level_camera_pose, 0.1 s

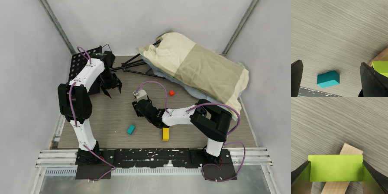R -57 805 393, -44 50 74, 86 0 51, 50. L -204 739 447, 0 100 -1, 86 1 51, 62. Camera 854, -3 87 49, 100 3 0
R486701348456550574586500551050 L449685362500600499586501551062

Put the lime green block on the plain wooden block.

R488704347458552575587499549039
